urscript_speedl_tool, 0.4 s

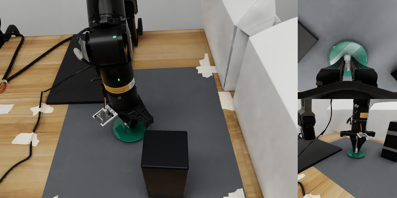R -73 420 285, 1 100 4, 70 2 -71, 12. Camera 447, -5 77 64, 100 7 0

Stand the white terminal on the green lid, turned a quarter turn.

speedl(in_tool([-0.001, -0.003, 0.002, 0.00, 0.00, 0.00]), a=5)
rq_move(255)
